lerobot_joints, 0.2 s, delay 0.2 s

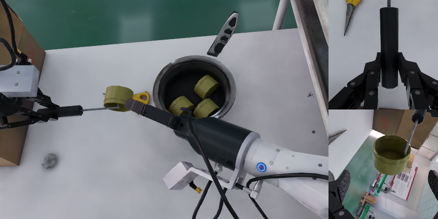R joints 37 -75 -26 77 -81 -39 -113, 409 148 190, 46 85 -26, -18 38 91, 98. L joints -101 22 73 -72 84 76 -7, 396 345 197, 18 -27 -95, -98 -7 -17, 22. Camera 149 -2 701, 44 17 -88, 8 -99 -15
{"right_j1.pos": 36.8, "right_j2.pos": -74.7, "right_j3.pos": -25.9, "right_j4.pos": 76.7, "right_j5.pos": -81.3, "right_j6.pos": -38.9, "right_j7.pos": -113.4, "right_grip.pos": 100, "left_j1.pos": -100.5, "left_j2.pos": 22.2, "left_j3.pos": 72.9, "left_j4.pos": -71.8, "left_j5.pos": 83.9, "left_j6.pos": 75.9, "left_j7.pos": -7.2, "left_grip.pos": 22}

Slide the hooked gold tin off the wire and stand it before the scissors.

{"right_j1.pos": 33.6, "right_j2.pos": -84.0, "right_j3.pos": -30.4, "right_j4.pos": 71.9, "right_j5.pos": -75.7, "right_j6.pos": -26.0, "right_j7.pos": -123.3, "right_grip.pos": 100, "left_j1.pos": -100.5, "left_j2.pos": 22.2, "left_j3.pos": 72.9, "left_j4.pos": -71.8, "left_j5.pos": 83.9, "left_j6.pos": 75.9, "left_j7.pos": -7.2, "left_grip.pos": 11}
